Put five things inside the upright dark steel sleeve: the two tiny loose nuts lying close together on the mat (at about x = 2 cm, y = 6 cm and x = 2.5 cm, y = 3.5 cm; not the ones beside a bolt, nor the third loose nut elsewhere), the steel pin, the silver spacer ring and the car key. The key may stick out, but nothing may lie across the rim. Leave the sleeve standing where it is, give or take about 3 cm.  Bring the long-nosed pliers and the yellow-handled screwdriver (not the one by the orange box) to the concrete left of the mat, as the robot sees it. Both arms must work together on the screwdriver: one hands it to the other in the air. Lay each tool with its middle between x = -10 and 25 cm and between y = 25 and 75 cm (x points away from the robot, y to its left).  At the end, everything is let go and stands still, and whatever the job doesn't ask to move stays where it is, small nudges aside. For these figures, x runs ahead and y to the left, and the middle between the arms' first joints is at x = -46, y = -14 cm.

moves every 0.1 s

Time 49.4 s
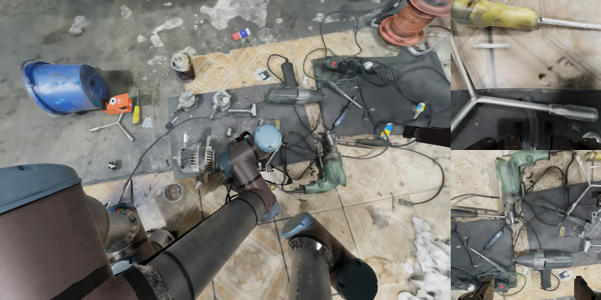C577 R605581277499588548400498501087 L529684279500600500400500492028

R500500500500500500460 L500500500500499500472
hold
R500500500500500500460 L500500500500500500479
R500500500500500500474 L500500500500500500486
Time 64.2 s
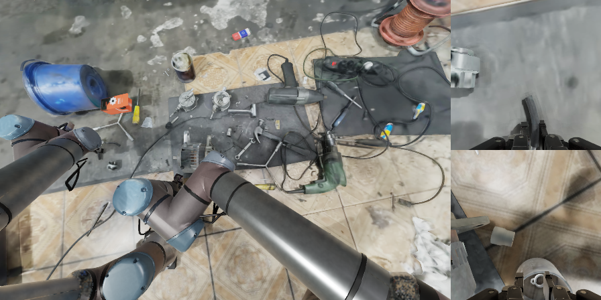C577 R456663242500600499465500406025 L347684287500600500400500500014

R594495514500486500500
R601500515501484501500
R604503515501484501500
R606504515501483500500
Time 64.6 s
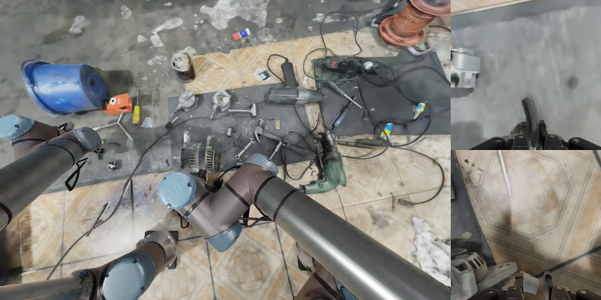C577 R476662245500600499475500403025 L347684287500600500400500500014

R606505515500483500500
R606505515500483500500
R606505515500484500500
R606505514500484500500
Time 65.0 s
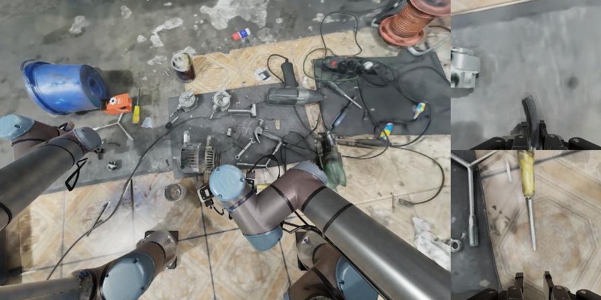C577 R505664249500600499491500400025 L347684287500600500400500500014

R605505514500484500500
R603505514500484500500
R589511512500486500500
R576516510501488500500
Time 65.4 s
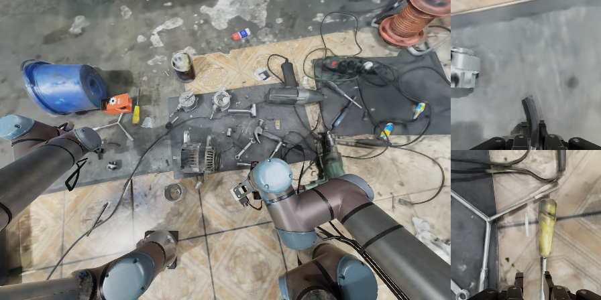C577 R530665253500600499504499400025 L347684287500600500400500500014

R556524507501491500500
R540531504501494500500
R525531502500496500500
R514529501
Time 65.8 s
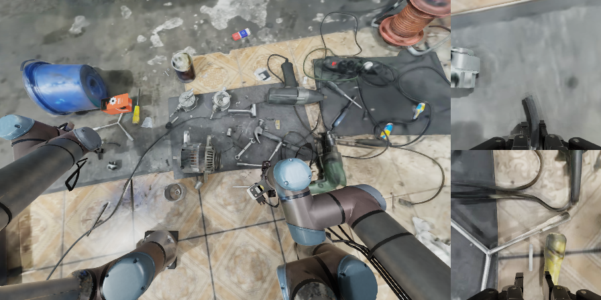C577 R540671254500600500510500400025 L347684287500600500400500500014

R507521500
R503513500
R502507500
R501503500
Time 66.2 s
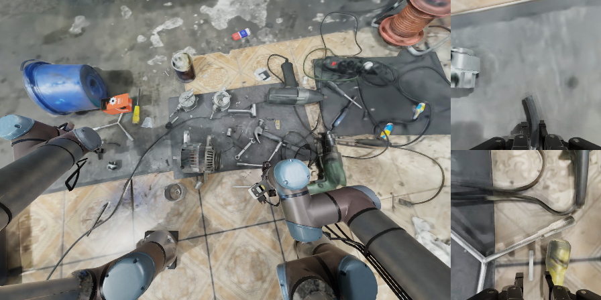C577 R542676254500600500511500401025 L347684287500600500400500500014

hold
hold
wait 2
R500506500500500500491
R499511501500501500491
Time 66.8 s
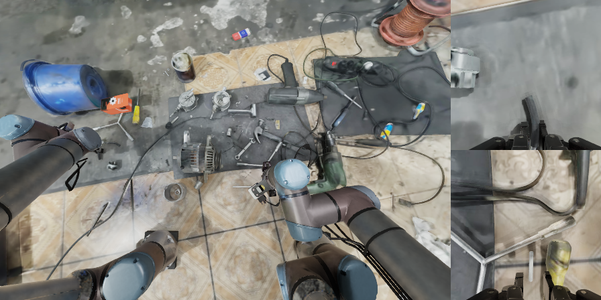C577 R542676254500600500511500401025 L347684287500600500400500500014

R499518502500501500491
R499523502
R499521502
R499519501
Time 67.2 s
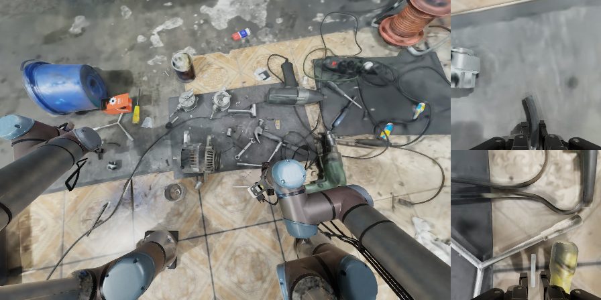C577 R542680255500600500510500401015 L347684287500600500400500500014

R499515501
R499512500
R499508500
R499505500
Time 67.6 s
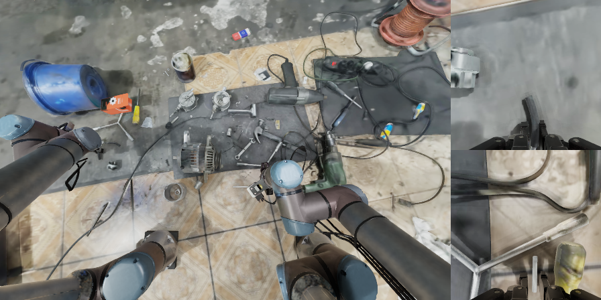C577 R542684255500600500510500401015 L347684287500600500400500500014

R499503500
hold
hold
hold
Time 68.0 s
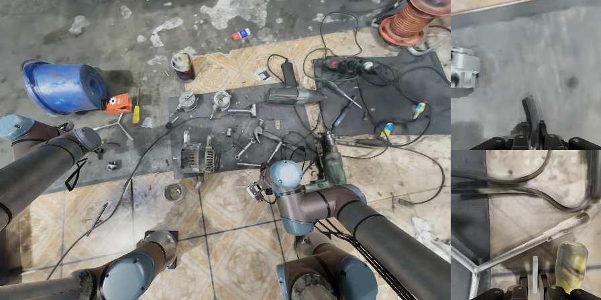C577 R542685255500600500510500401015 L347684287500600500400500500014

hold
hold
R501500499500500500484
R501500500500500500484
R501500500500500500484
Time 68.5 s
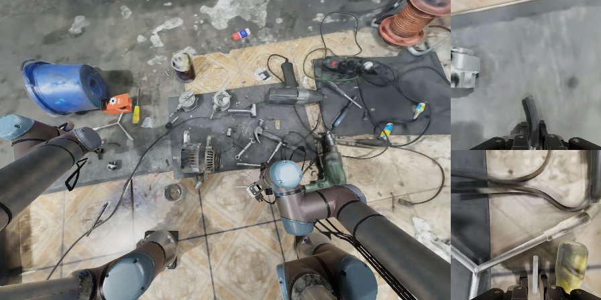C577 R542685255500600500510500401015 L347684287500600500400500500014

hold
hold
R501498499
hold
hold
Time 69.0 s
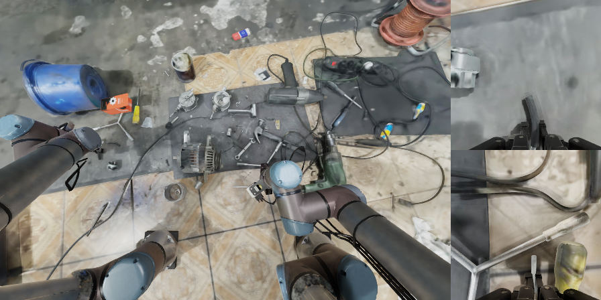C577 R542685255500600500510500401004 L347684287500600500400500500014

hold
hold
hold
R500491501
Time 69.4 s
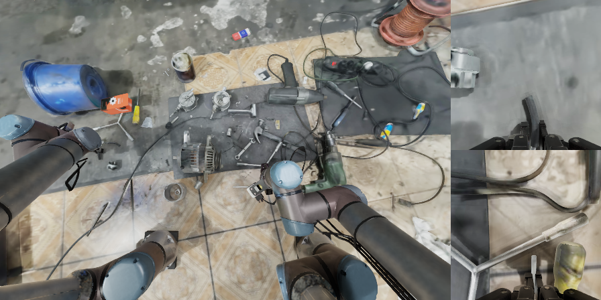C577 R542684255500600500510500401004 L347684287500600500400500500014

R500482501
R494463500
R488447500
R471443496
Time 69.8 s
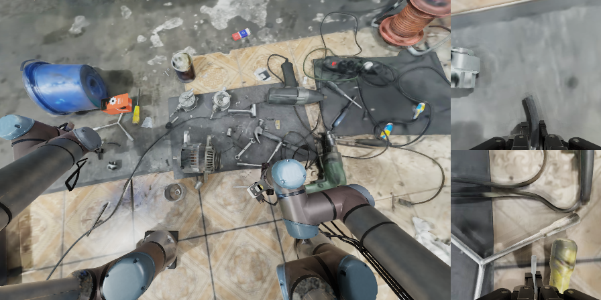C577 R541677255500600499510499401004 L347684287500600500400500500014

R456443493
R435455490
R418467487
R404478485
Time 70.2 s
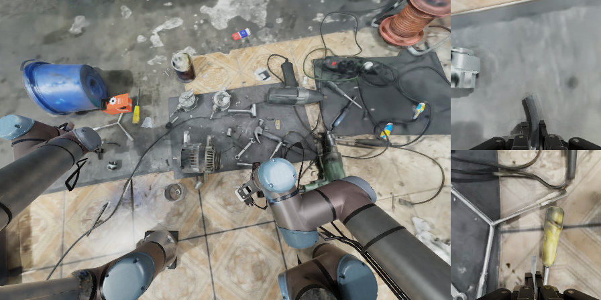C577 R527666253500600500510500401004 L347684287500600500400500500014

R396486483
R391490481
R389492481
R388493480
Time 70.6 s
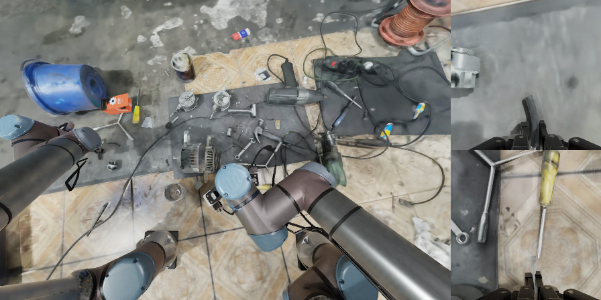C577 R502662249500600500510500401004 L347684287500600500400500500014

R388493480
R388494480
R388494480
R391494480
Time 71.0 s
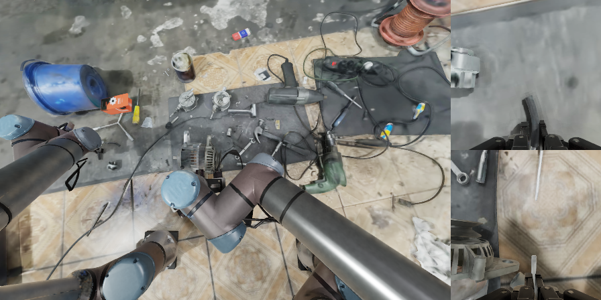C577 R475660245500600500510500401004 L347684287500600500400500500014

R393495481
R406496483
R419497485
R440505488
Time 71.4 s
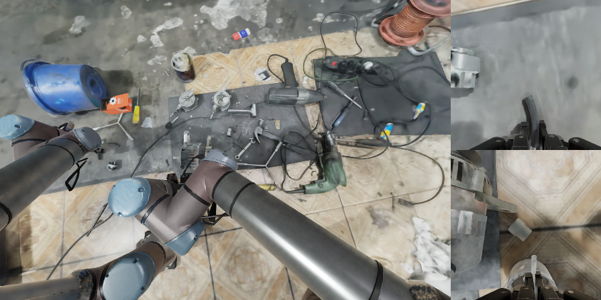C577 R452659242500600500510500401004 L347684287500600500400500500014

R458514491
R474528494
R485540497
R491545498
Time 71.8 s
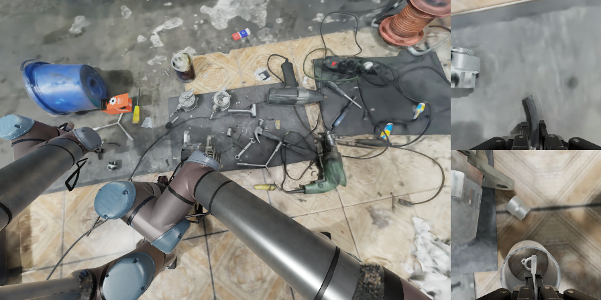C577 R445664240500600500510500401004 L347684287500600500400500500014

R495547499
R498540499
R499533499
R499522499
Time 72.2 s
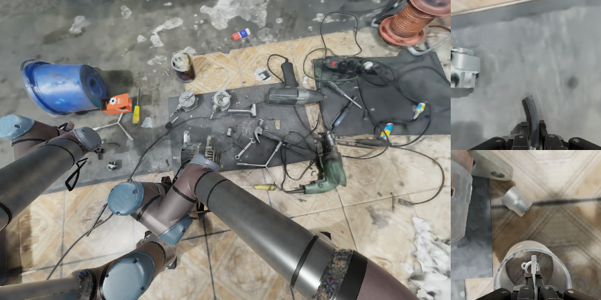C577 R444673240500600500510500401004 L347684287500600500400500500014

R499515499
R499509499
R499506499
R499504499
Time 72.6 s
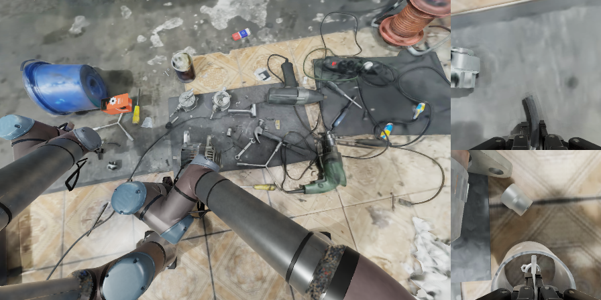C577 R444675240500600500510500401004 L347684287500600500400500500014

R499503499
R499503499
R500502499
hold
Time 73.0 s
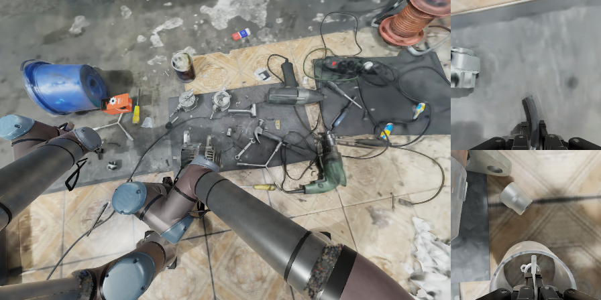C577 R444676240500600500510500401004 L347684287500600500400500500014

hold
hold
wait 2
R500499500500500500514 L500500500500499500518
R500499500500500500512 L500500500500499500518
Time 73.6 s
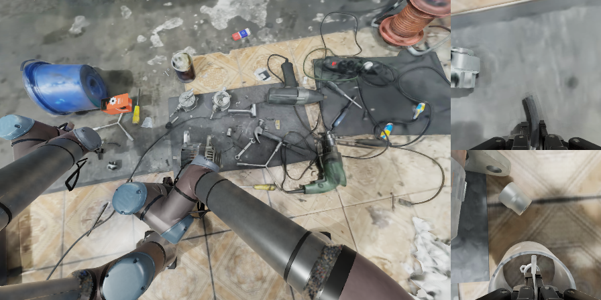C577 R444676240500600500510500401004 L347684287500600500400500500014

R500499500500500500512 L500500500500499500518
R500499500500500500512 L500500500500500500518
R500490500 L500492500500500500518
R500482500 L500483500
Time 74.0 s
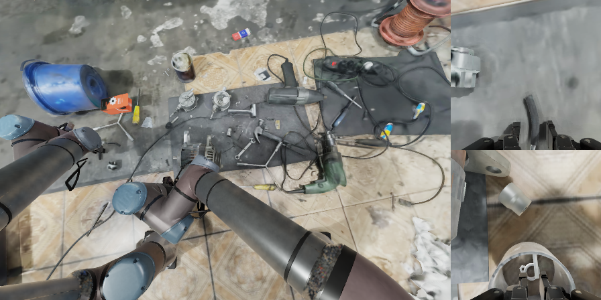C577 R444676240501600499510499401016 L347684287500600500400500500032

R506466501 L506465502
R512452502 L511449504
R529453503501501501500 L527446509
R545458505 L542448513
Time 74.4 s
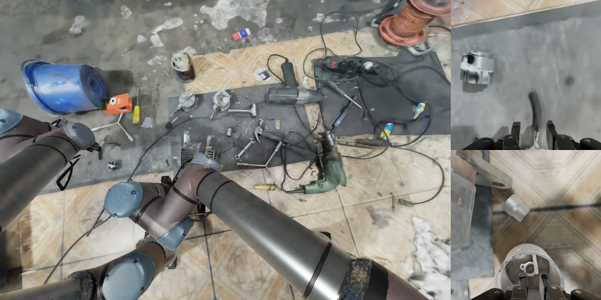C577 R447666240500600500510500400016 L350674288500600500400500500032

R567473505501502500500 L562461518
R584486506500503500500 L578474523
R596496507500503500500 L590485525
R603501508500503500500 L597493527
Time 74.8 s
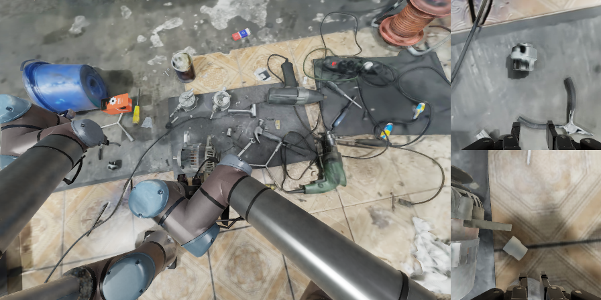C577 R462662241500600500508500400016 L364667292500600500400500500032

R606504508500503500500 L601496528
R607506507500503500500 L603498528
R608506507500503500500 L604499528
R608507507500503500500 L605499528
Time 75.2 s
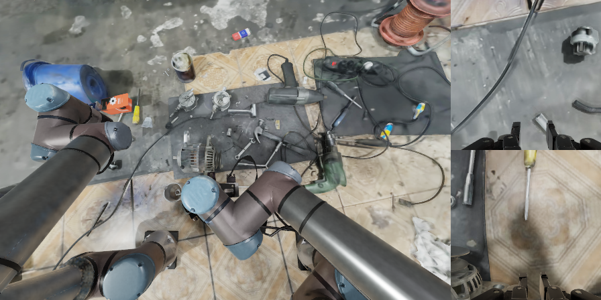C577 R492663243500600500505500400016 L391666300500600500400500500032

R608507507500503500500 L605500528
R608507507501503500500 L605500529
R603507506501503500500 L605500529
R598506506501503500500 L606500530
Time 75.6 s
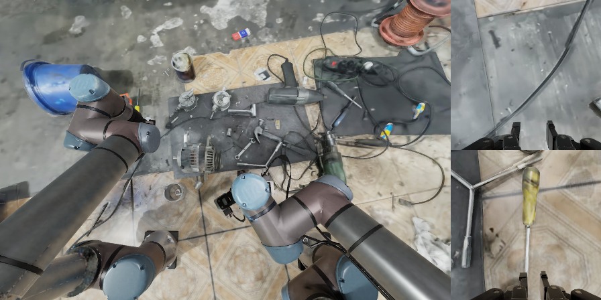C577 R514664245500600500503500400016 L413666306500600500400500500032

R582509504 L604500529
R568511503 L603500528
R547514502 L591505525
R530516501 L580509522
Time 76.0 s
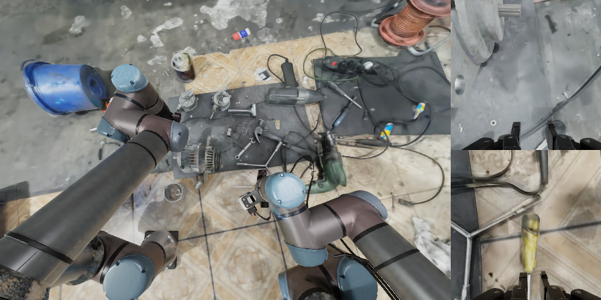C577 R535666246500600500501500400016 L441666314500600500400500500032

R517513501 L560519516
R509509501 L544527512
R504505501 L528528508
R502503501 L517527505
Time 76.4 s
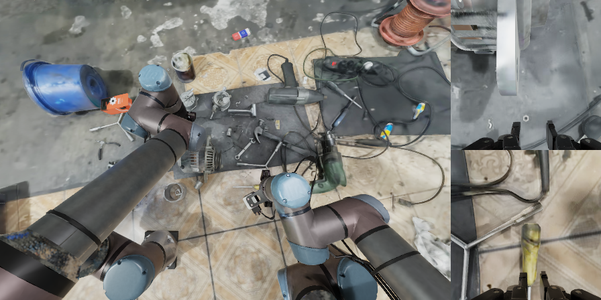C577 R538669246500600500501500400016 L452671317500600500400500500032

R501502501 L509520503
L505513501
L502508500
L501504499
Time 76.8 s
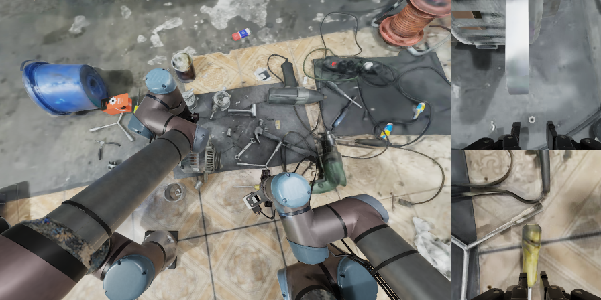C577 R538669246500600500501500400016 L454675318500600500400500500032

L501503499
L501502499
hold
hold
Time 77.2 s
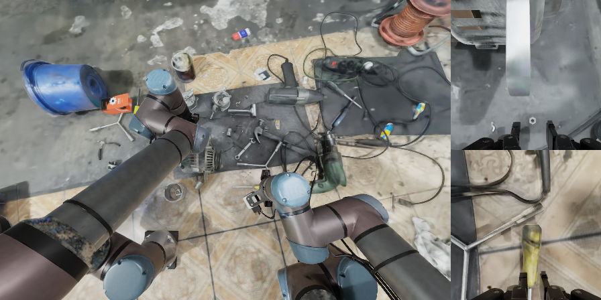C577 R538669246500600500501500400016 L454675317500600500400500500032

hold
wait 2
L499508500500500500486
L499516500500500500486
L499522499500500500486
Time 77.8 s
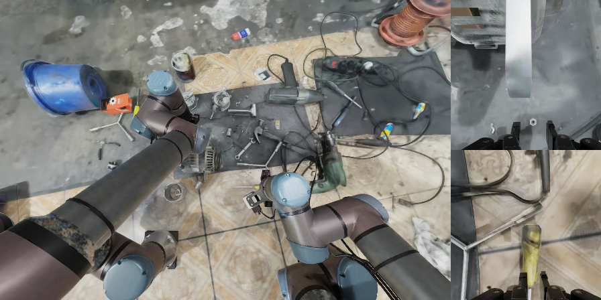C577 R538669246500600500501500400016 L454677317500600500400500500029

L499525499
L499522499500500500492
L499519500
L499513500
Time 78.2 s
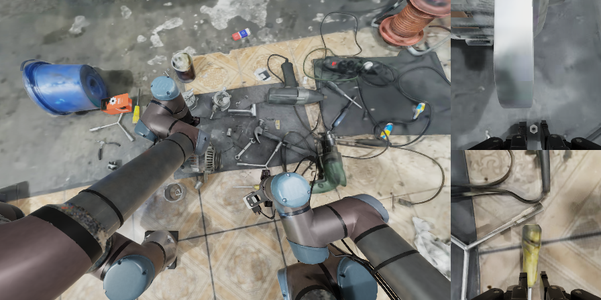C577 R538669246500600500501500400016 L454683317500600500400500500018

L499508500
L499504500
L499502500
hold
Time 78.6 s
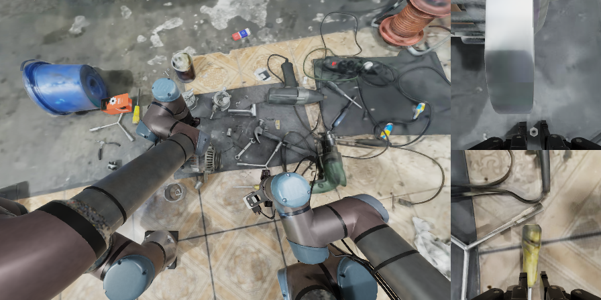C577 R538669246500600500501500400016 L454684317500600500400500500018

hold
hold
hold
L500499500500500500482
L501499500500500500482
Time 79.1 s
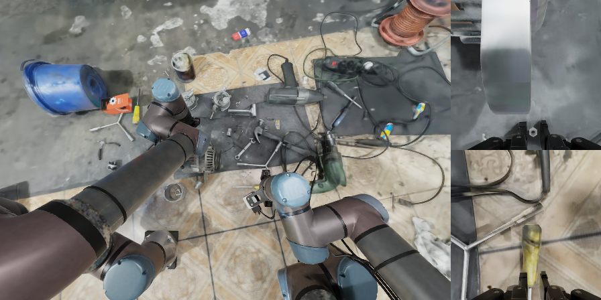C577 R538669246500600500501500400016 L454684317500600500400500500018

L501499500500500500482
hold
L501499500500500500488
L501499500500500500492
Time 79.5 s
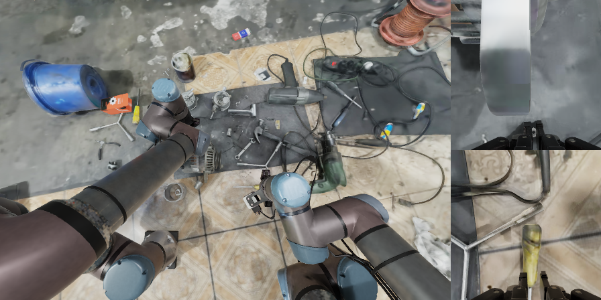C577 R538669246500600500501500400016 L454684317500600500400500500007

L501499501500500500492
L500499501500500500492
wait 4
L500491500
L500483500
L500459499
L500438499
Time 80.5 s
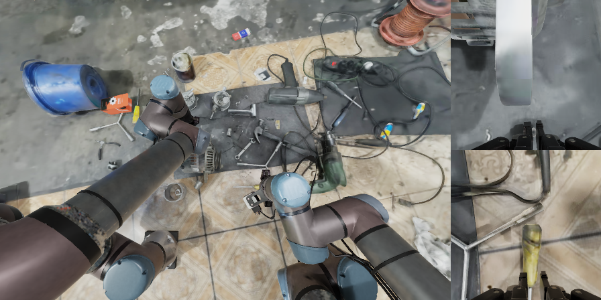C577 R538669246500600500501500400016 L454680317500600500400500500007

L499422492
L498413485
L496414470
L495419456
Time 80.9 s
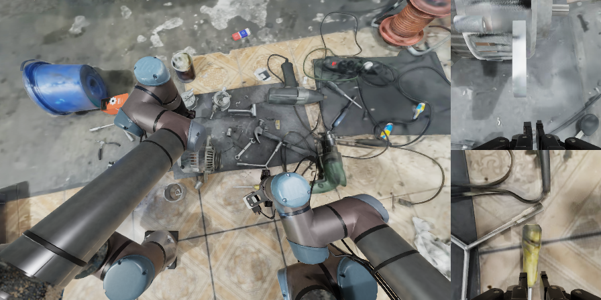C577 R538669246500600500501500400016 L454660314500600500400500500007

L493428438
L492437424
L490452413
L490463407
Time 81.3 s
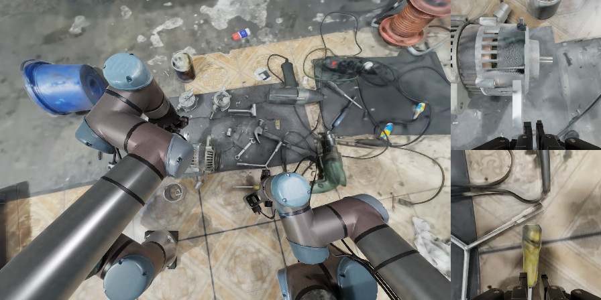C577 R538669246500600500501500400016 L452643298500600500400500500007

L489480405
L489494404
L489513404
L489528405
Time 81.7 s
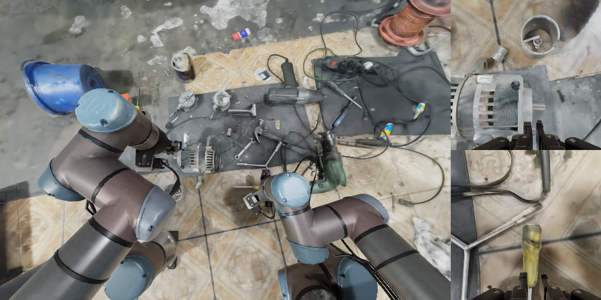C577 R538669246500600500501500400016 L450640277500600500400500500007

L489541407
L489551408
L489551417
L490549426
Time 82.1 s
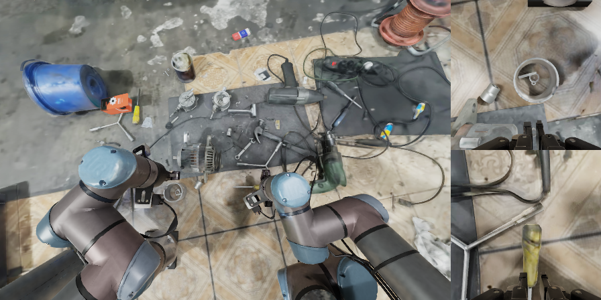C577 R538669246500600500501500400016 L447649255500600500400500500007

L492547444
L494545459
L496548475
L498551486
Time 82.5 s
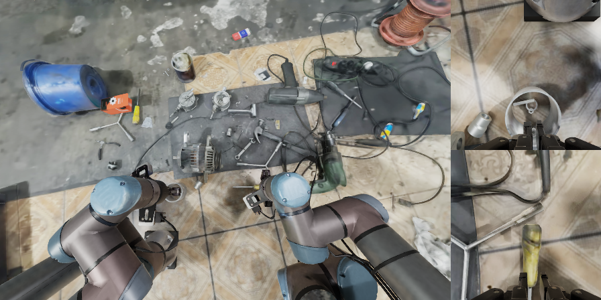C577 R538669246500600500501500400016 L445660242500600500400500500007

L499550493
L499549496
L499540497
L499532498
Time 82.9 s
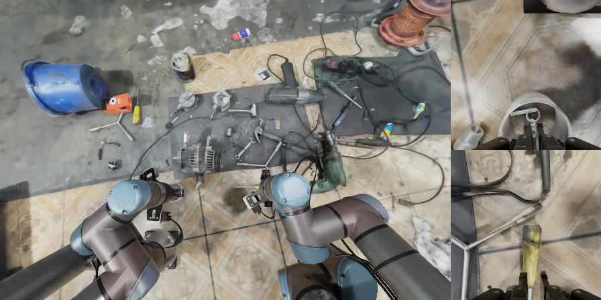C577 R538669246500600500501500400016 L445672240500600500400500500007

L499521498
L499513499
L499508499
L500505499
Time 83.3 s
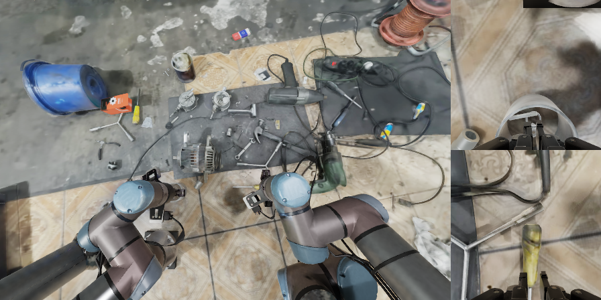C577 R538669246500600500501500400016 L445676240500600500400500500007

L499503499
L499502499
hold
hold
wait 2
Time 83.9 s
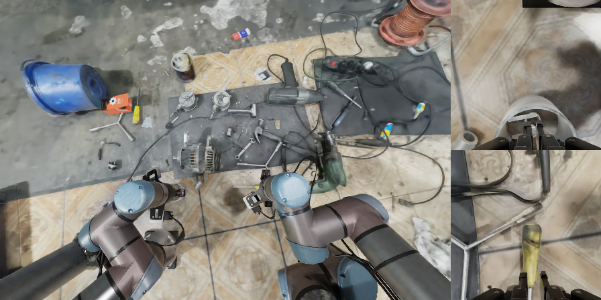C577 R538669246500600500501500400016 L445677240500600500400500500007

L500500500500500500514
L501500500500500500509
L501500500500500500509
L501500500500500500509
